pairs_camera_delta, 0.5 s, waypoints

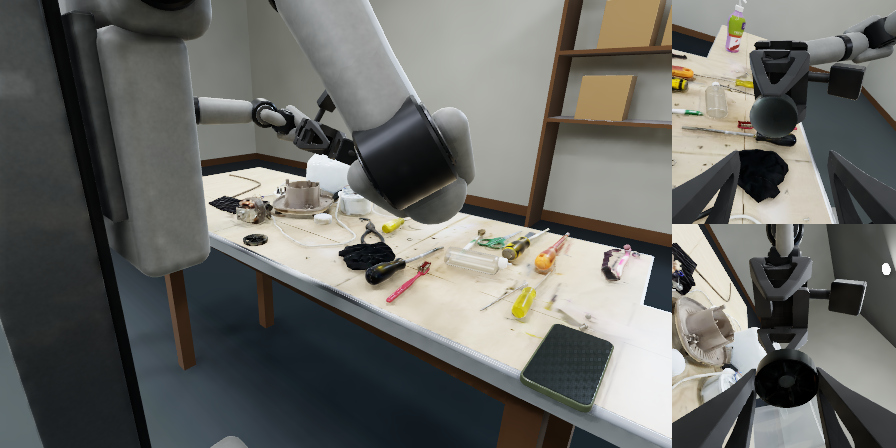R 45 -145 800, -52 -38 77, 36 -91 -21, 41. L 1 -165 840, 55 43 -71, -74 -14 -66, 61. Camera 337, 0 -94 -34

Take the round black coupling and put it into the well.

R: position x=-12 y=+2 z=+4 rotation rx=+3.2 ry=-2.2 rz=+0.5 grip=-10 | L: position x=+4 y=+1 z=-5 rotation rx=+0.5 ry=+0.3 rz=+0.0 grip=+1
